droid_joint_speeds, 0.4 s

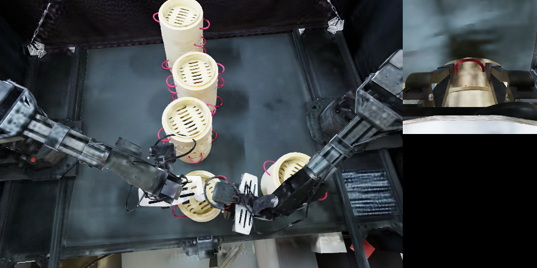R joints 40 20 20 -42 40 89, -216 -70 30, 16 48 -87, -95 32 0, 41. L joints -26 19 1 2 64 -124, -203 61 97, 0 -9 -100, -10 99 -9, 12. Camera -290 -3 778, 37 -2 -93, -8 -100 -2

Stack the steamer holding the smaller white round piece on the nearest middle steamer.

[0.00, 0.00, 0.00, 0.00, 0.00, 0.00, 1.00, 0.00, 0.03, -0.04, -0.01, 0.05, 0.00, 1.00]
